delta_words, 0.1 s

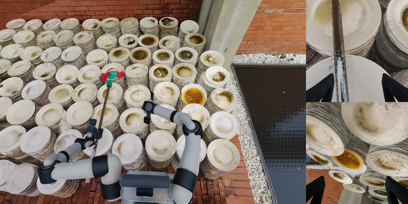R 26 1047 599, 48 83 28, -80 29 52, 71. L -407 1163 504, 13 71 69, 99 -3 -16, 56. Camera 1766, -1 84 54, 100 1 0

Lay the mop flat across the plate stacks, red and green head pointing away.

R left 8 up 2 away 9 ccw 2 tipright 1 open 1 L left 8 down 11 near 2 ccw 3 tipright 1 close 1
